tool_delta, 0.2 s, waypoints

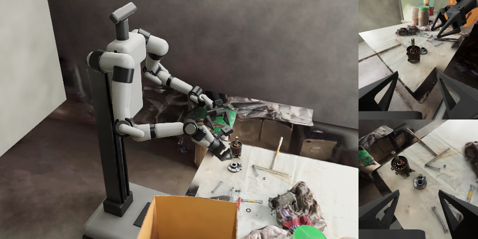R 217 1152 1415, 63 71 32, 46 0 -89, 89. L 217 1170 1647, 35 34 -87, -93 0 -37, 89. Base. Camera 1274, 0 56 83, 100 0 0

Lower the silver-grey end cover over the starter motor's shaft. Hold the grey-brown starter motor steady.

R500500500500500500499 L500500500500500500500 B510501500
